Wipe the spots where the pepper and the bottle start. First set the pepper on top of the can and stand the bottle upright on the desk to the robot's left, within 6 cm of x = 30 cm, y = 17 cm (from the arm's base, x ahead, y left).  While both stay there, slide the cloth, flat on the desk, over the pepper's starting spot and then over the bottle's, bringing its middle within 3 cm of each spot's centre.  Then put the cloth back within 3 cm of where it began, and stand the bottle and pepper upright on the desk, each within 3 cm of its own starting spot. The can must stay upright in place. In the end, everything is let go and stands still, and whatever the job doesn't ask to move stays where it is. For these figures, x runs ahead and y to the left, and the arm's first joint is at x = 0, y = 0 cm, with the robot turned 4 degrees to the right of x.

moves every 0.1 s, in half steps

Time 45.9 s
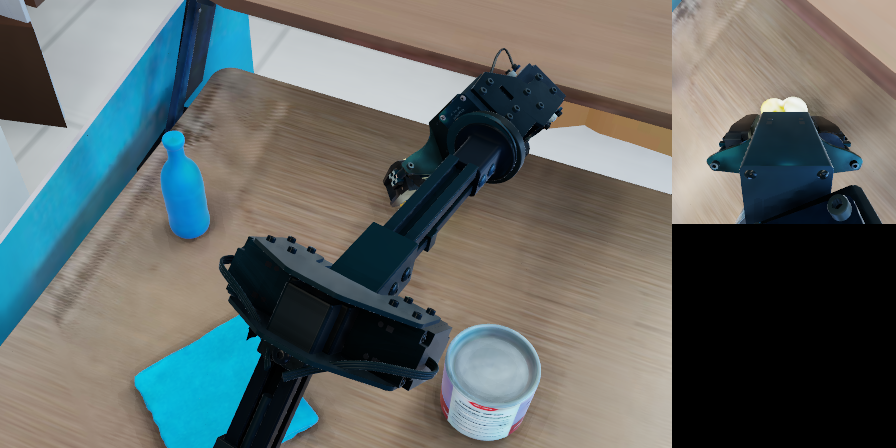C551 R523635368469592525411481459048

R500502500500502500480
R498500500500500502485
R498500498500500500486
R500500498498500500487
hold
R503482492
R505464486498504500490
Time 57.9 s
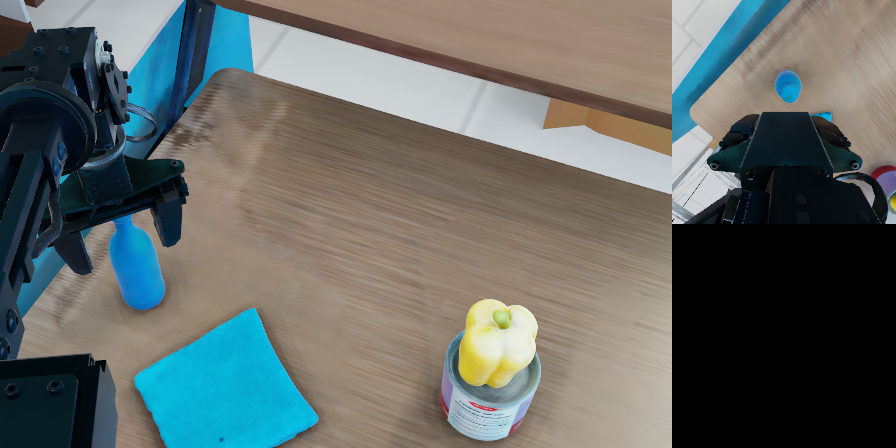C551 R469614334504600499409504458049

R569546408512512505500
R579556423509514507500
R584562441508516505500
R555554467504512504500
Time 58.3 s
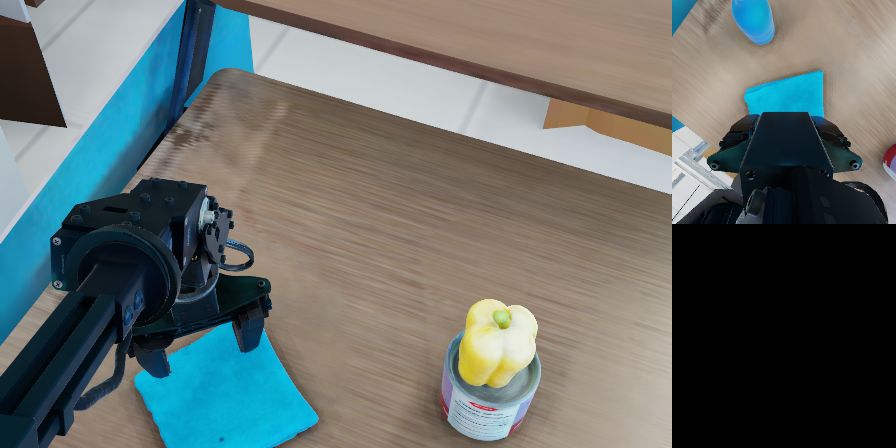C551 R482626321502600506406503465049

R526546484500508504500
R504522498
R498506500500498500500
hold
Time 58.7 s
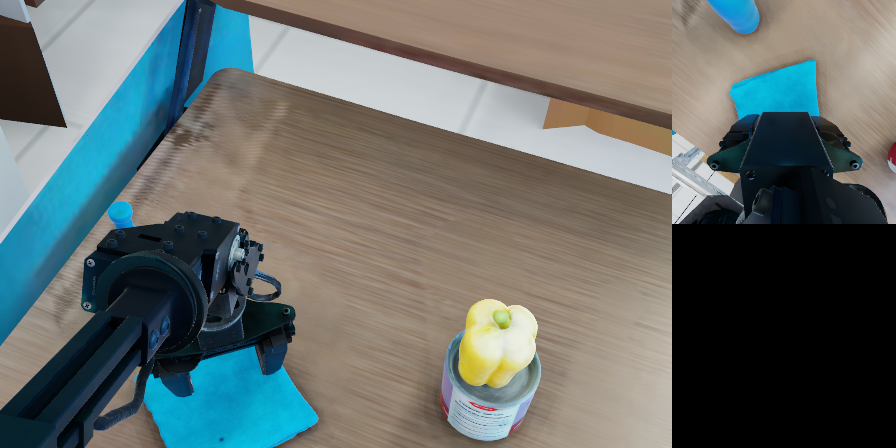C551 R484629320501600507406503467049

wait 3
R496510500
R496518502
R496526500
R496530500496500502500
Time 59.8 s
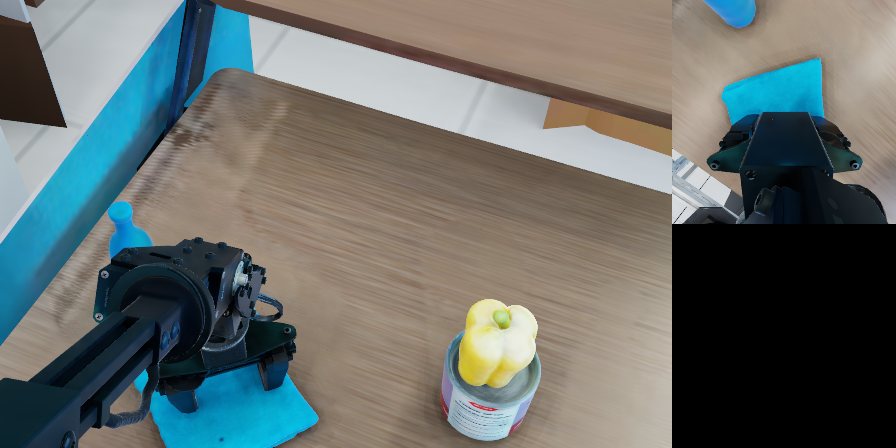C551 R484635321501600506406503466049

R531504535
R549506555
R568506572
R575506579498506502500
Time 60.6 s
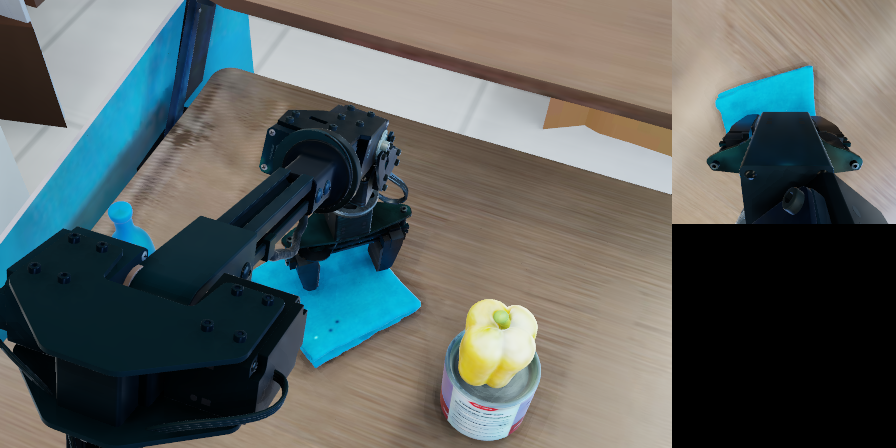C551 R507635349501600506406503465049

R579508583
R579508583
R573508577502502500500
R566510568506502503500
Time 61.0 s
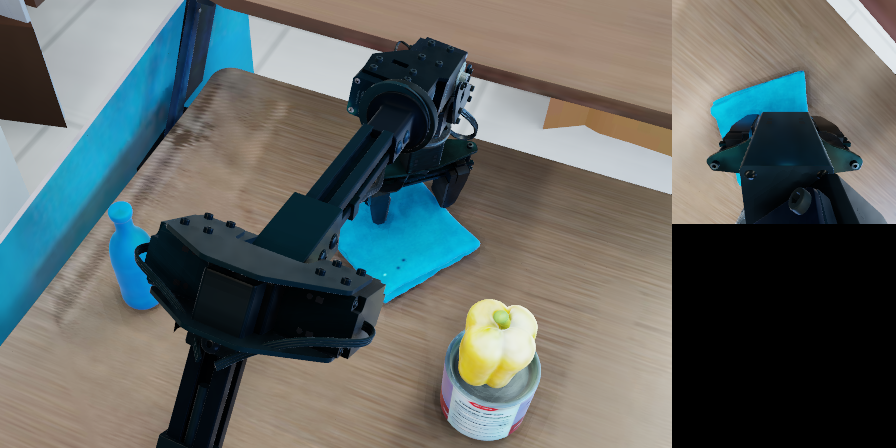C551 R521635366501600507406503466049

R548508549519502508500
R533506533533502511500
R517502514522502506500
R506502499
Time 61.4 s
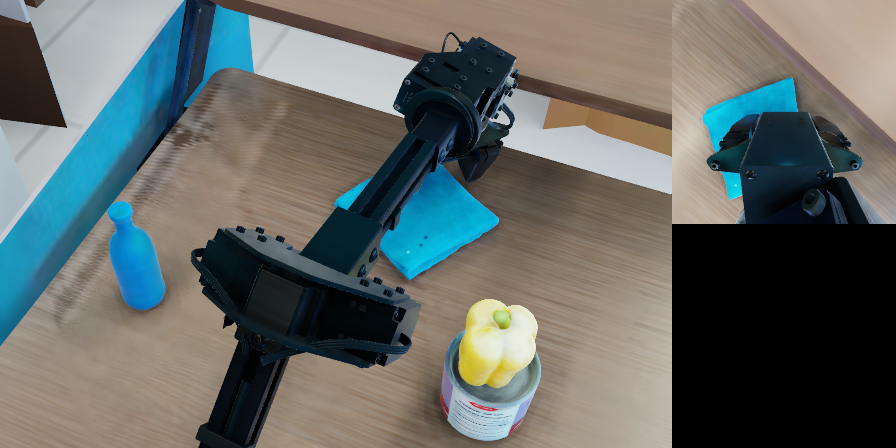C551 R526635372496597522406503467049

R500502498
R500502498
R498504498
hold
R486502497492500499500
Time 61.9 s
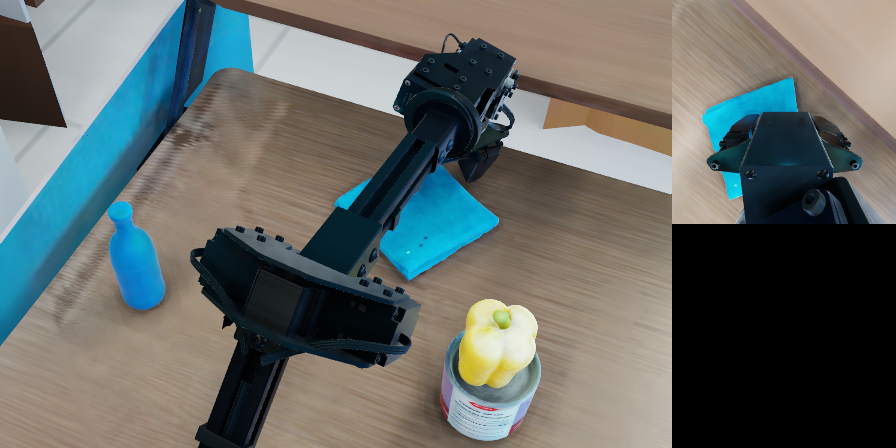C551 R526636372496597522406503467049

R474504496484498497500
R446504495477494492500
R420502497471492491500
R391500502482488494500
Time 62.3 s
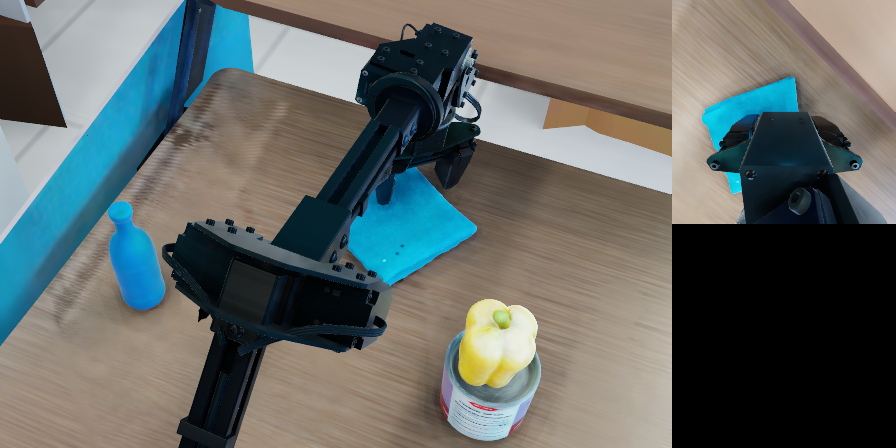C551 R518635370500600508407503464049

R375500507496486498500
R373500501500482500500
R378498499500478500500
R380500497498474500500
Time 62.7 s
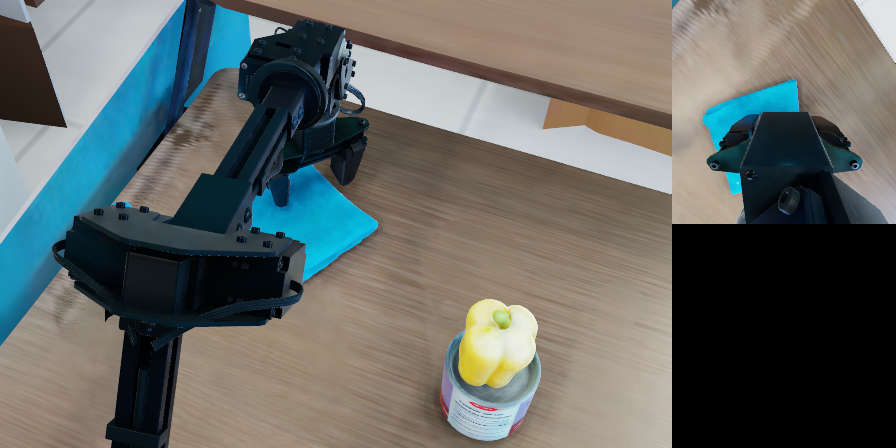C551 R496636370500600507412503453049

R380498499498470500500
R386500496500474500500
R392502494500478500500
R422500491500486500500
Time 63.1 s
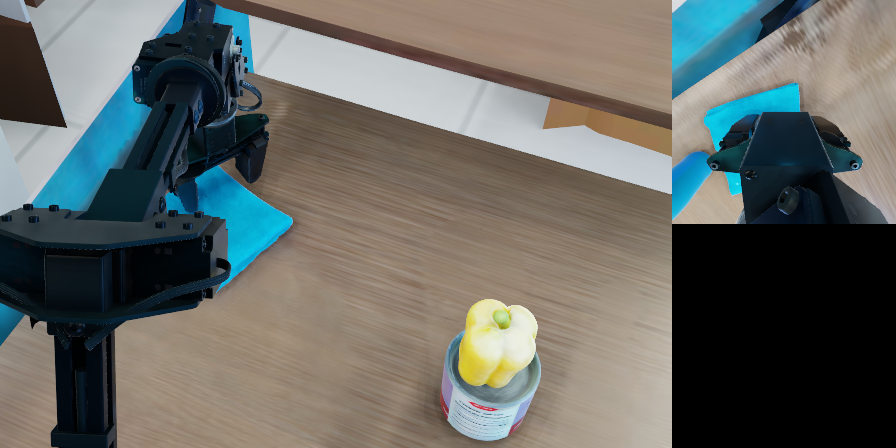C551 R477636370499600507421503439049

R450500493500494500500
R480500494
R496502496
hold
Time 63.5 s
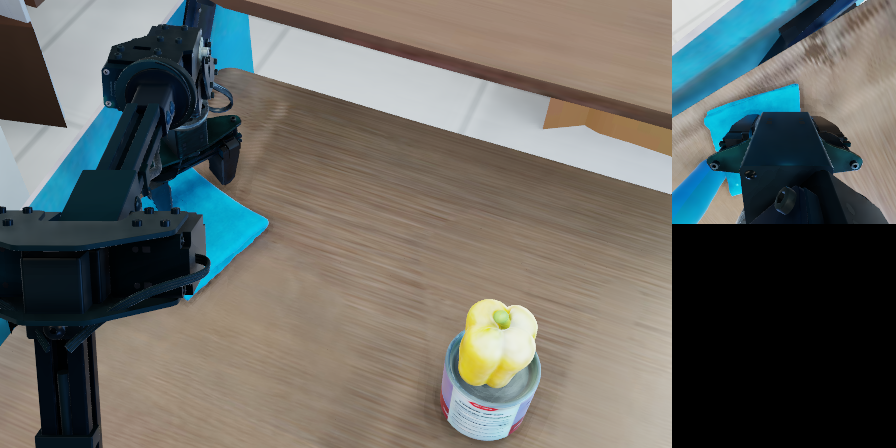C551 R473636370499600507422503438049

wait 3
R512502501496502502500
R526502504
R555498513
R581502517498506502500
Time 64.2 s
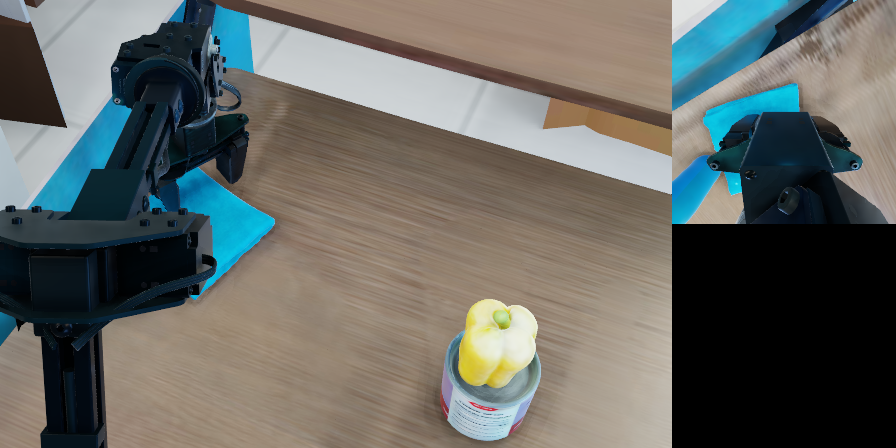C551 R477636371499600506422502438049

R597502497500522500500
R599502473502536498500
R580498435502548498500
R567496408502560500500
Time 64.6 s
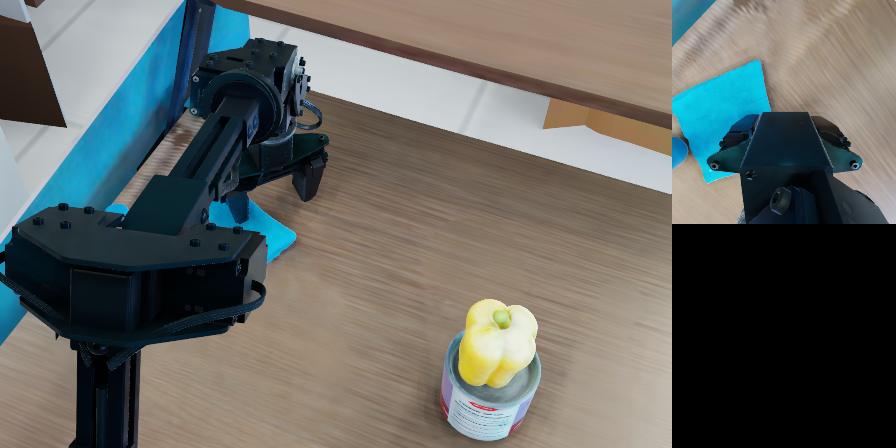C551 R491636363500600507409503459049

R550494388500556500500
R539494385500548500500
R502496388498518500500
R474494391500492500500
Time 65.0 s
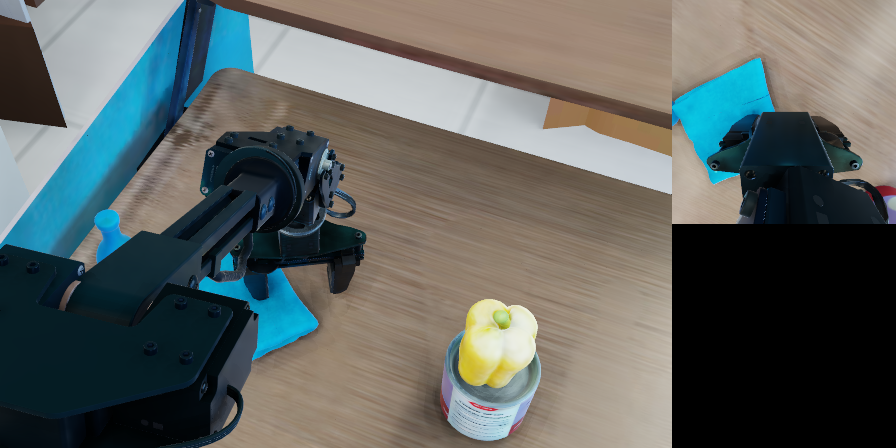C551 R495636341501600506401502484049

R454494405502476500500
R447496419502468500500
R457496448502474500500
R469496467500484500500
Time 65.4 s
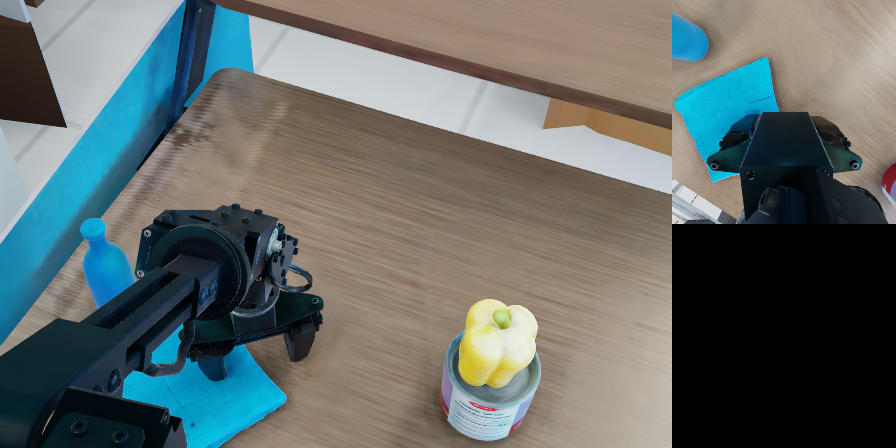C551 R488636327501600506405503468049

R487496487500492500500
R499498494
hold
hold
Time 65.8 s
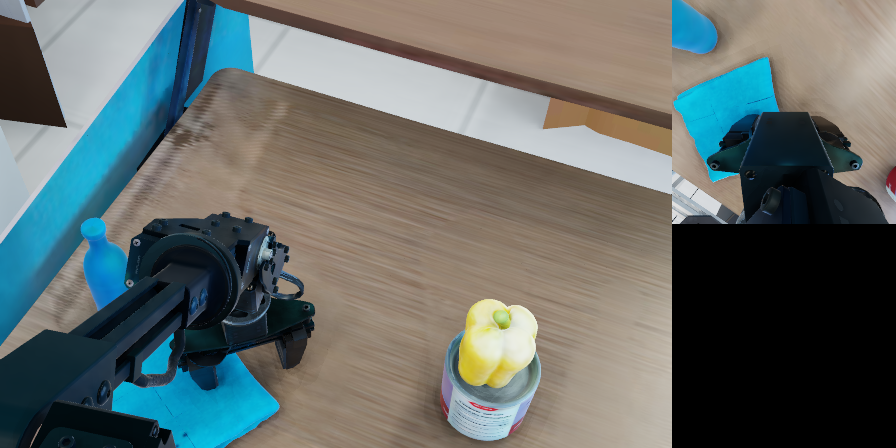C551 R487636325501600506406503466049

hold
hold
hold
R502482502
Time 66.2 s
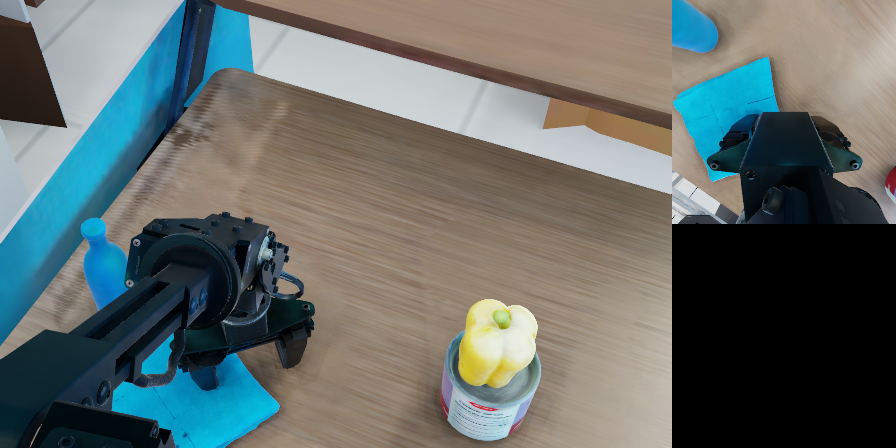C551 R487636325501600506406503465049

R504466504502502498500
R500446504502508498500
R496430504500514498500
R476442500496536498500
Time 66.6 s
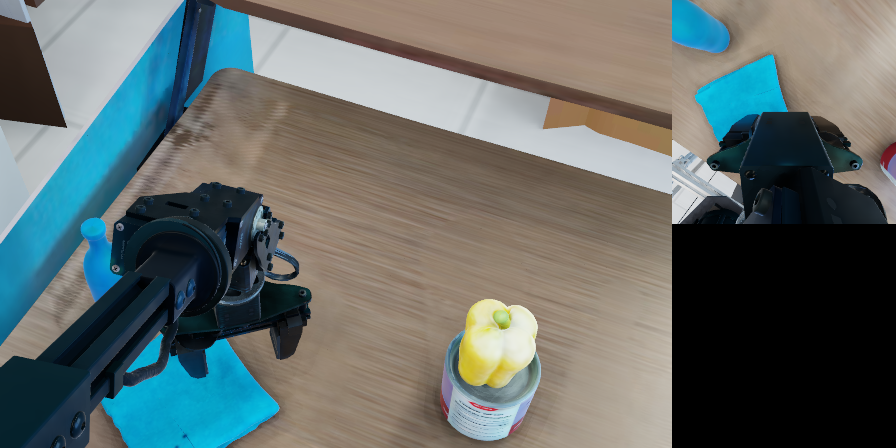C551 R486628323500600502403501474049

R456460494492554495500
R443498485486552497500
R441524483486548497500
R463532491490528497500
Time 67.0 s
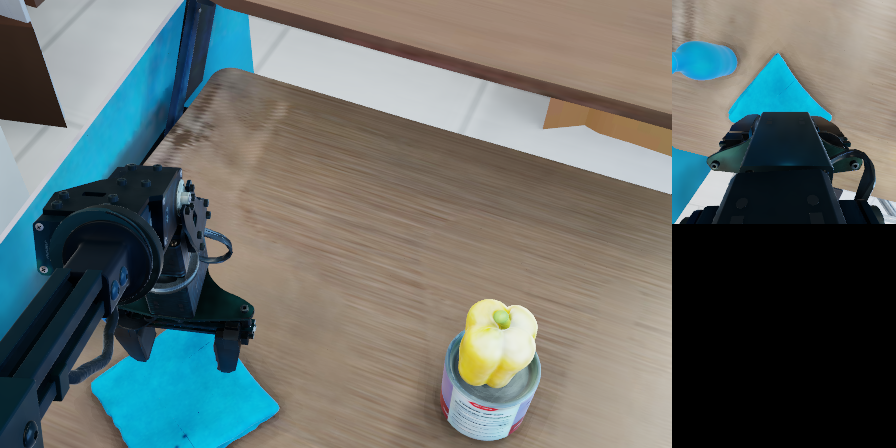C551 R475626321501600495401502511049

R482532498496508498500
R498518502
R502506502500502500500
R502500504
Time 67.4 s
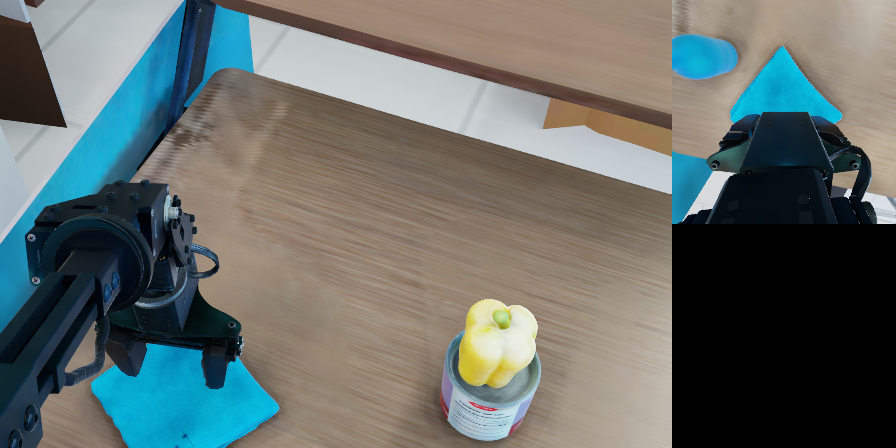C551 R474629320501600493401502513049

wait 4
R502516502
R502530502502502498500
R502536498
R501532494
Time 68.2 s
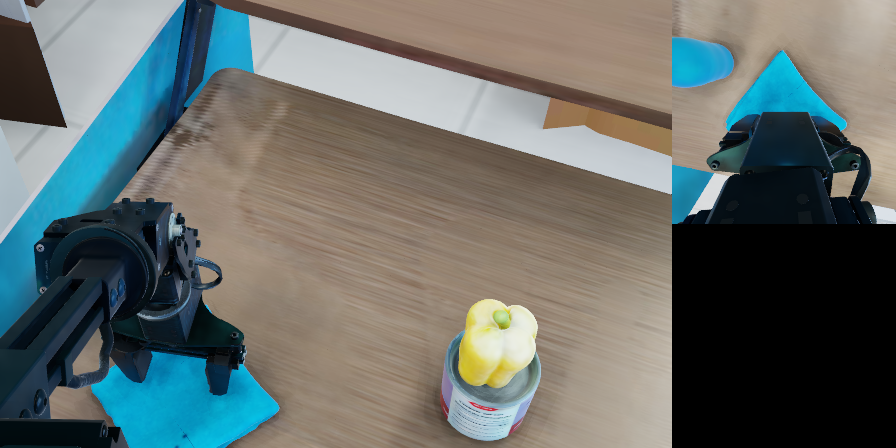C551 R474633321502600495401502513049

R509520495
R518508496
R536502497
R551502497
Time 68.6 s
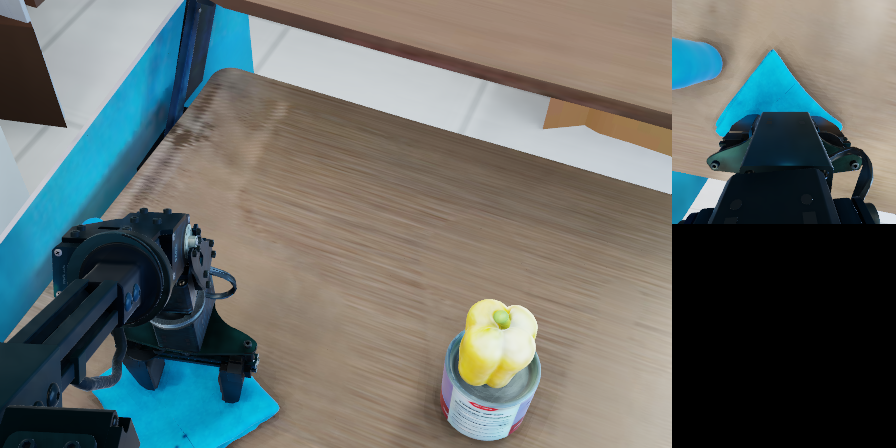C551 R477635320502600494401503513049

R545502496
R532502497
R516500499
R506500499
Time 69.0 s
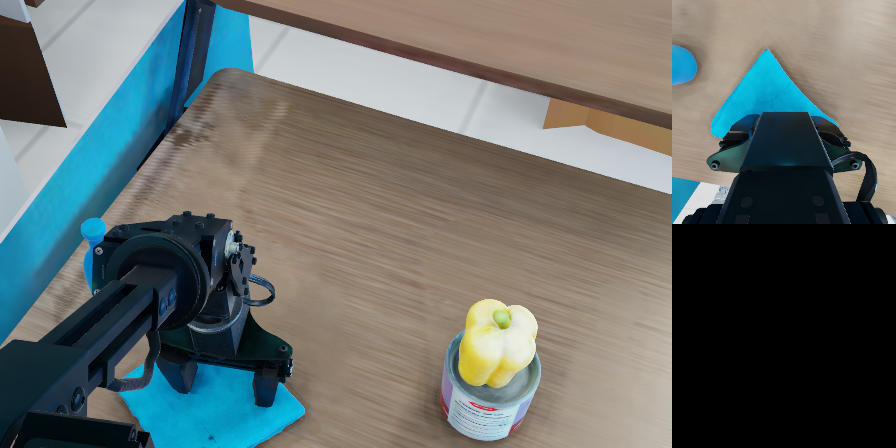C551 R482635320502600494401503515049

hold
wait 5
R500482502
R500462502502500500500
R493438509502494500500
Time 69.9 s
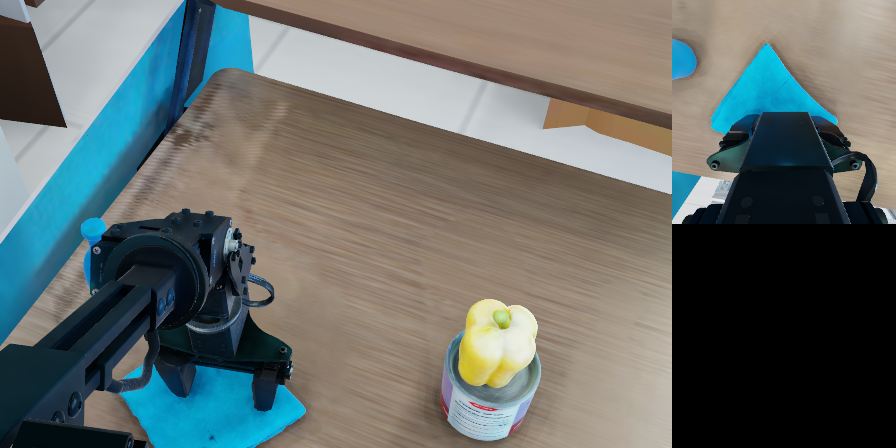C551 R482633319502600491401503514049

R484420517504488500500
R458414540504462500500
R435414556502438500500
R413418570502426502500
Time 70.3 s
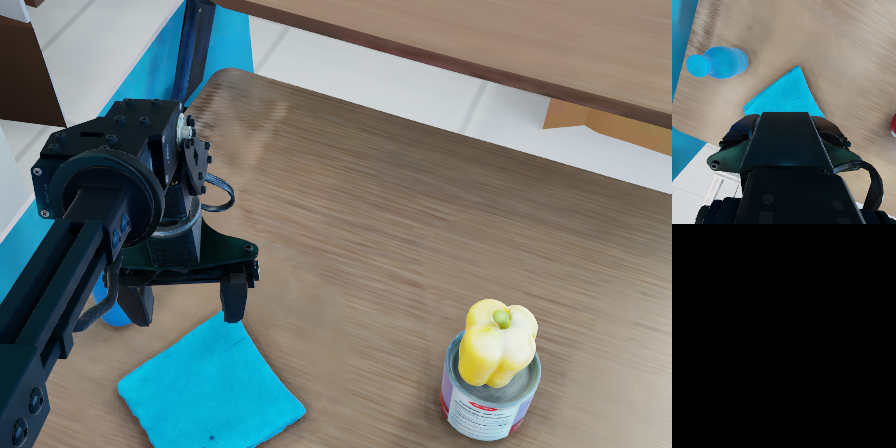C551 R476616327504600494401503485049

R405426572502424502500
R414452562500440502500
R423474551500458502500
R451504528498478500500
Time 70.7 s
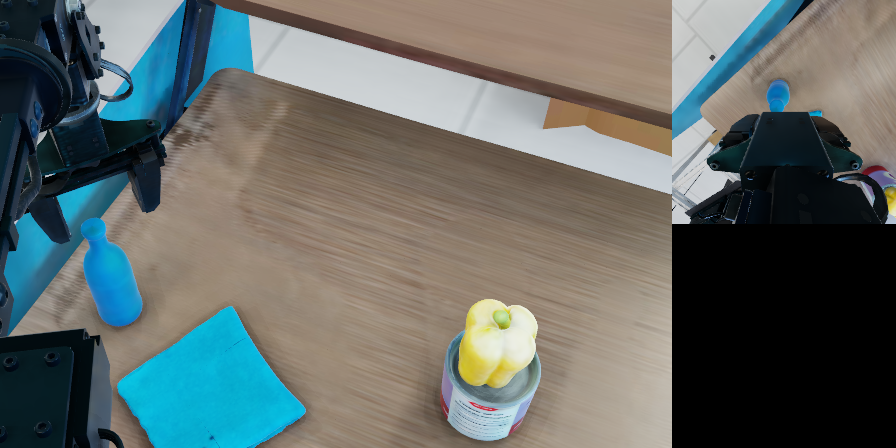C551 R464607339506600496413503451049

R475522512498490500500
R492514503
R500500502500500500500
hold
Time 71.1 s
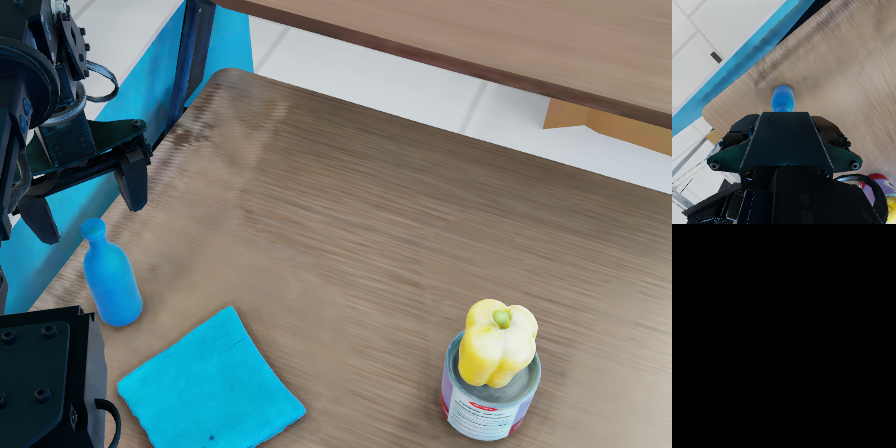C551 R462609340506600496414503448049

hold
R496500500
R496500498
hold
R498520500500500502487
R496540498500500502487
R498544498498500500492
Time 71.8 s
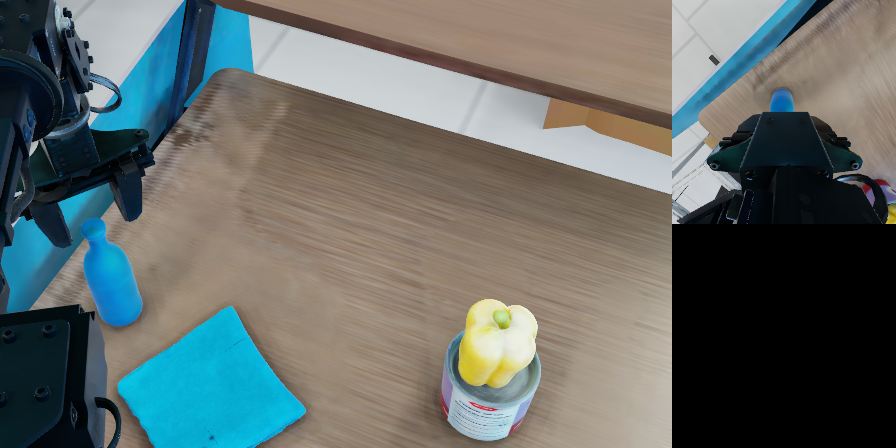C551 R462612340506600497414503449037

R498542496
R500522500
R498504498
R498498500
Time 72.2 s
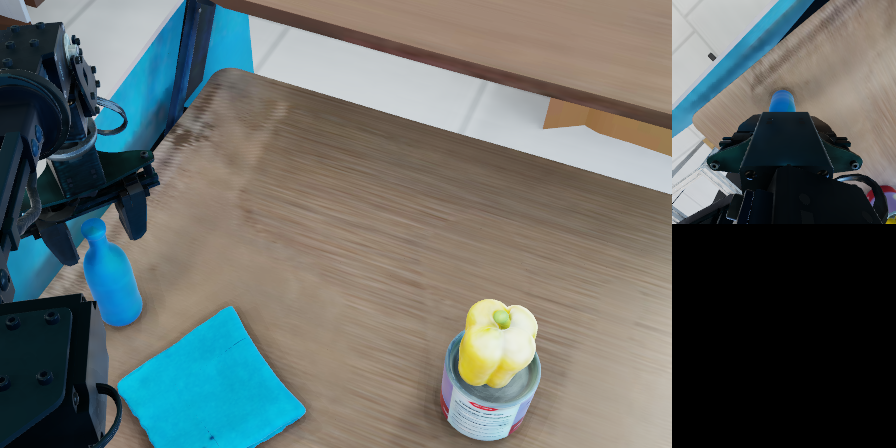C551 R462616340506600496414503448037

hold
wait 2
R498500500502500500463
R498502500502500500463
R498500500500500500477
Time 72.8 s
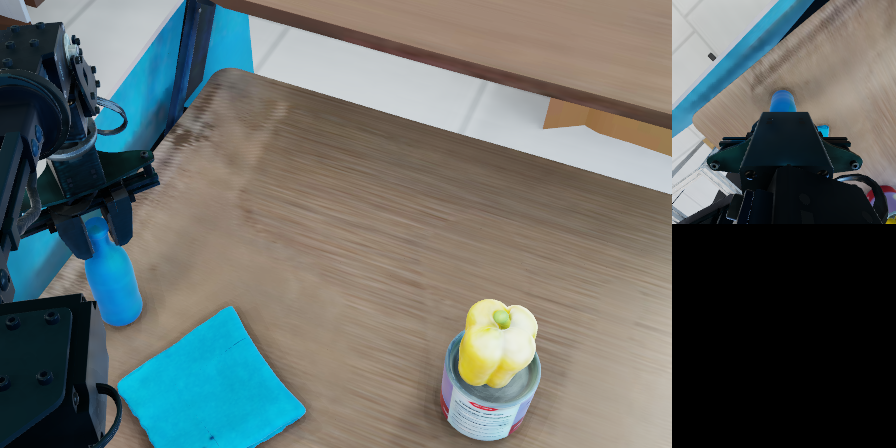C551 R462616340506600496414503448015

R498500500500500500486
R498500500500500500486
R500500500500502500486
R500482502
R500466502502500500490
R512466521500504500490
R524468544500508500490
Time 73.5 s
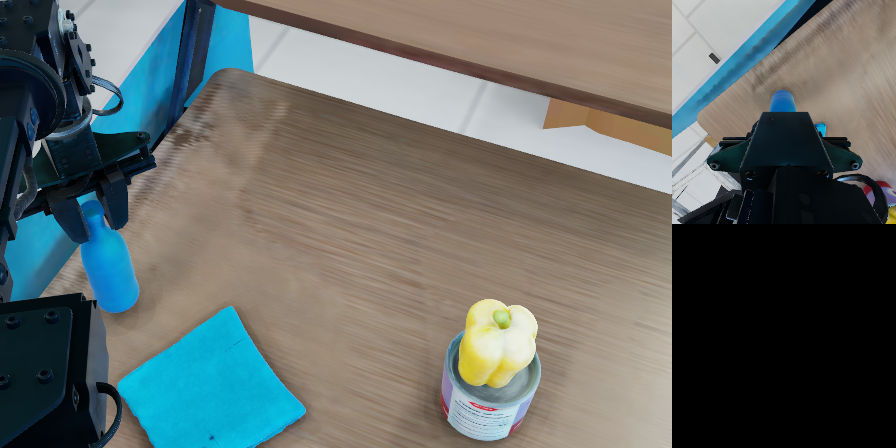C551 R462611342506600496414503449015

R537478576502512502490
R554496595500518502490
R550512587498516500490
R544524568498514500490
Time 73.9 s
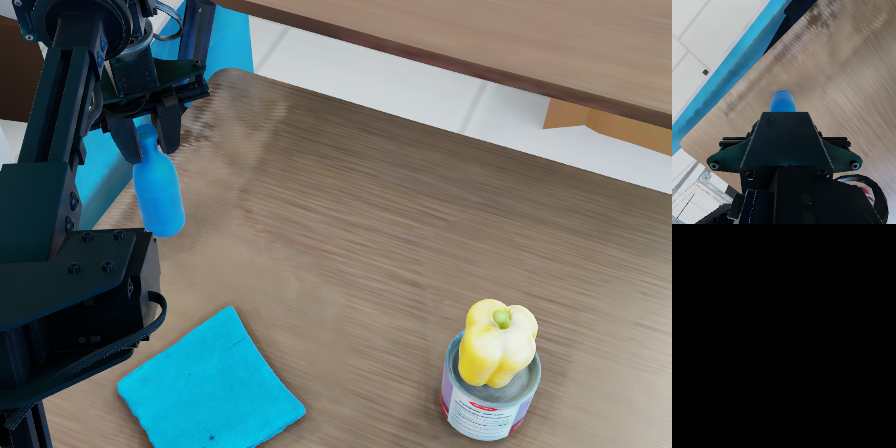C551 R470610358505600496410503457015

R527534539498508500490
R514540517
R506532505
R502522500
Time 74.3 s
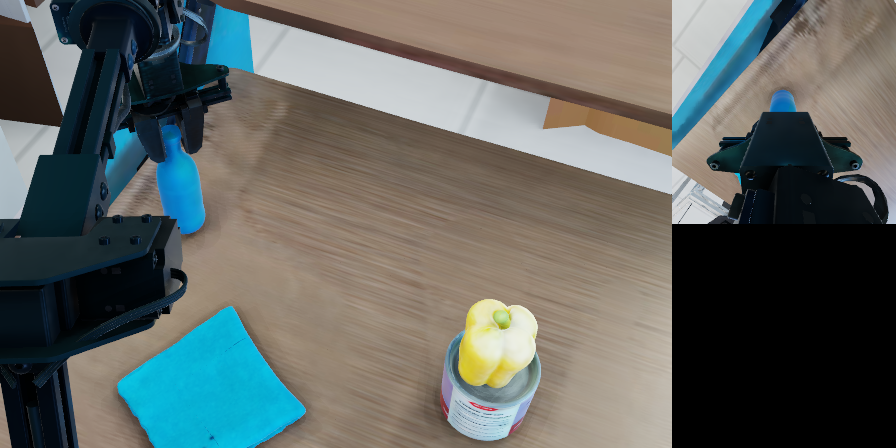C551 R472615362505600496409503460015

R500510498
R498500500
hold
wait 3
R498500500500498500536
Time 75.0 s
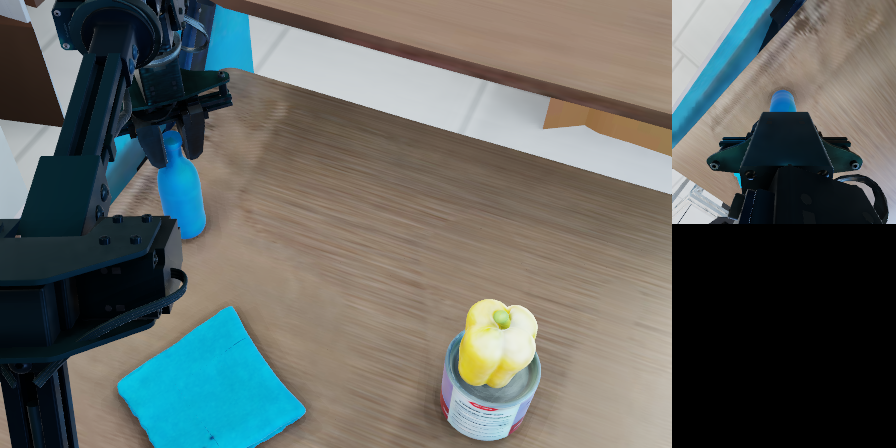C551 R472616362505600495409503460018

R500500500500498500536
R500500500502500500528
R500500500500500500508
R500482500
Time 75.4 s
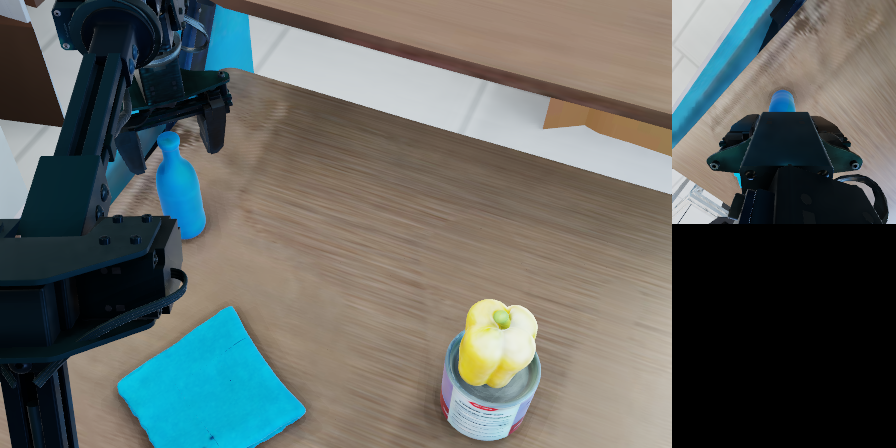C551 R472616362505600495409503460048

R500464500502502500500
R508452497504504502500
R515444491504506502500
R545450470504514504500
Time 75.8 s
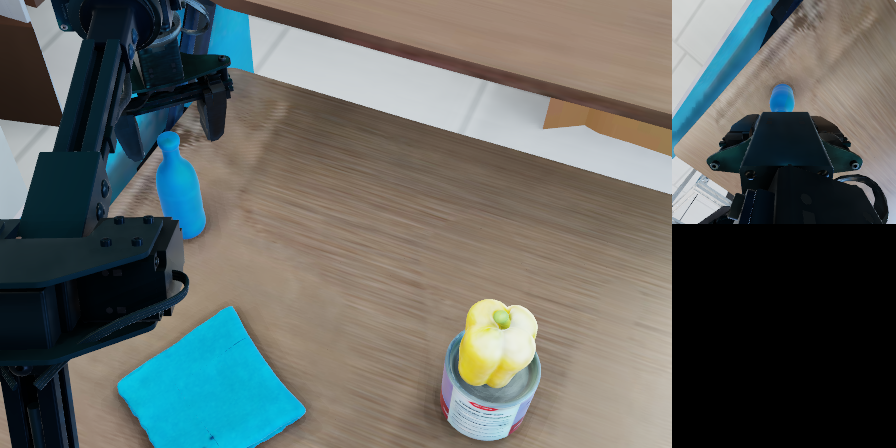C551 R474610360504600494408502461048

R573454450505520507500
R602466433507530511500
R615484424505536512500
R620492420505542512500
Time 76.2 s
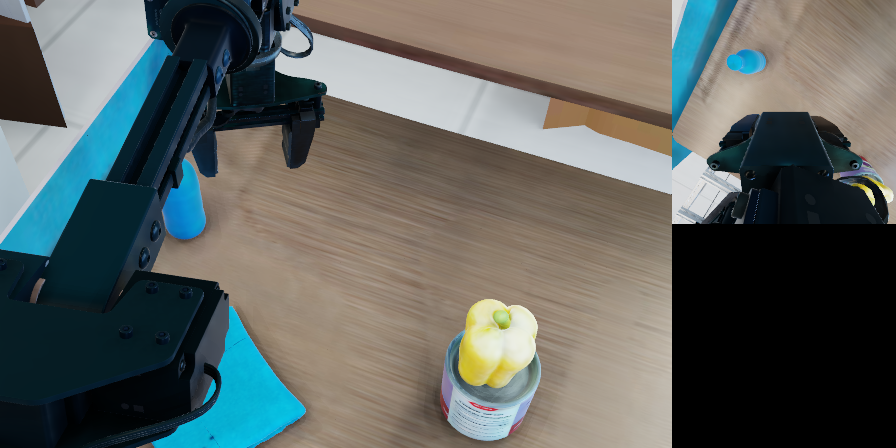C551 R491606348496600496402495480048

R620496418505544512500
R618496420507542513500
R618496418507542513500
R616502416505540512500
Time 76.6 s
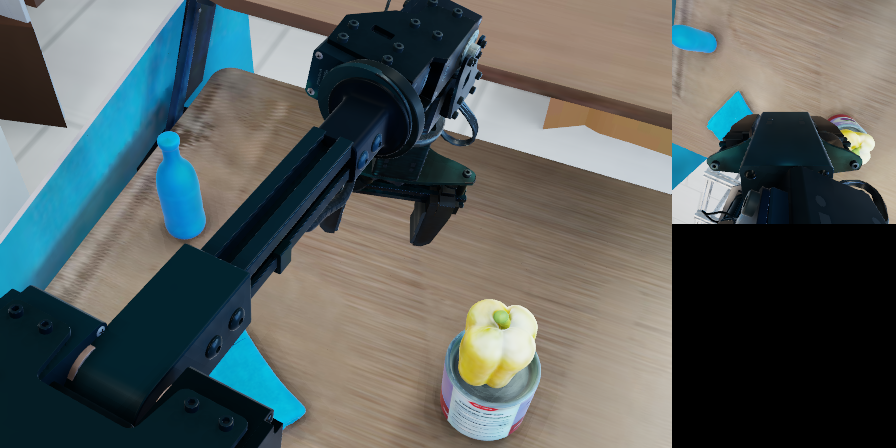C551 R512607333486599501401486506048

R614508416501538512500
R603516427501532510500
R594522440503524506500
R555528465504514504500
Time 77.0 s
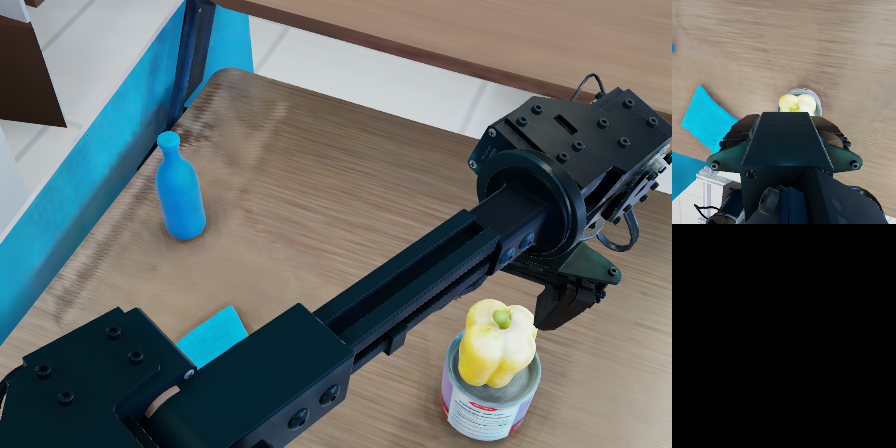C551 R529609320482598506405481523048

R522534482500508504500
R503516494
R494504499500498500500
R498498502
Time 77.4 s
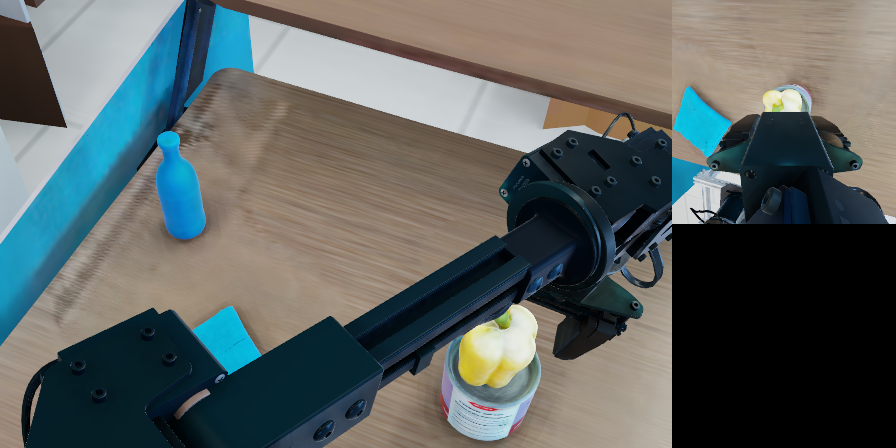C551 R531612318481598506406480526048

R498498502
hold
R498498502
hold
R496508504
R491518507
R489526507
R489526507
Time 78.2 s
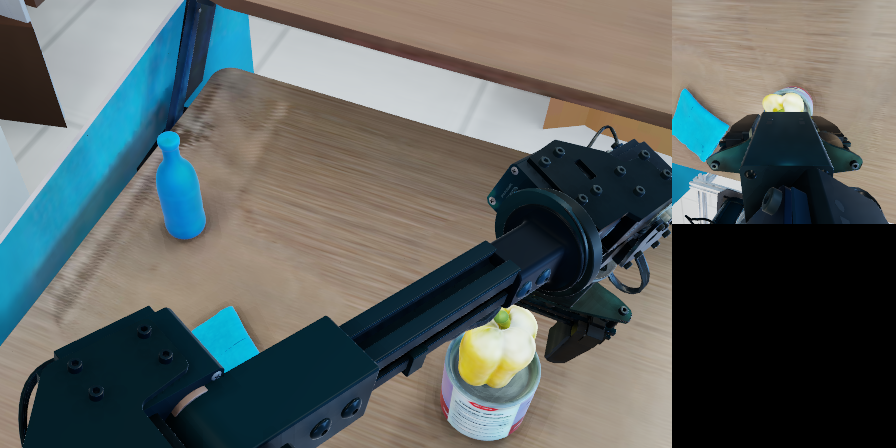C551 R530615319482598506405481526048

R489528505
R489530505
R492528503
R492522503
